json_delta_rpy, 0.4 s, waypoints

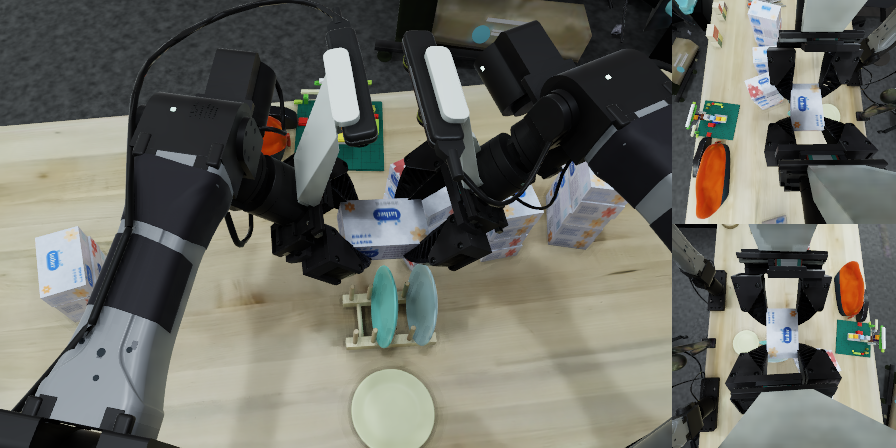R 303 -20 236, -2 66 -76, 100 3 1, 55. L 302 31 240, -1 -68 -73, -100 -1 1, 56. Camera 19 90 768, 49 -5 -87, -11 -99 0

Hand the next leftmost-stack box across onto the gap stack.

{"right": {"position": {"x": -0.3, "y": 0.7, "z": -5.8}, "rotation": {"roll": -1.0, "pitch": 1.0, "yaw": -0.5}, "grip": 0.45}, "left": {"position": {"x": 0.1, "y": 0.2, "z": -0.2}, "rotation": {"roll": 0.1, "pitch": 0.0, "yaw": 0.0}, "grip": 0.86}}
